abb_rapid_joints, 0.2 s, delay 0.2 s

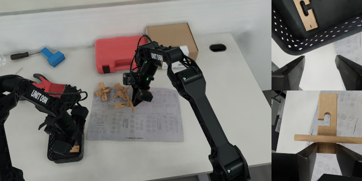R joints 18 157 121 -72 -33 -76, 367 -68 126, -45 42 -79, 89 12 -44, 28. L joints -25 117 43 -16 10 -91, 234 161 109, -5 -18 -98, 92 -39 2, 43. Camera -136 -28 949, 56 -5 -83, -9 -100 0
T_ROB_R: MoveAbsJ [18.1,157.0,120.6,-72.0,-33.0,-76.2], vmax, fine, tool0;
T_ROB_R: g_MoveTo 28.5;
T_ROB_L: MoveAbsJ [-25.0,117.4,43.0,-15.6,10.0,-91.2], vmax, fine, tool0;
T_ROB_L: g_MoveTo 42.7;

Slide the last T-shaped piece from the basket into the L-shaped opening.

T_ROB_R: g_MoveTo 0.0;
T_ROB_L: MoveAbsJ [-24.5,119.6,40.5,-11.9,3.5,-103.1], vmax, fine, tool0;
T_ROB_L: g_MoveTo 43.0;
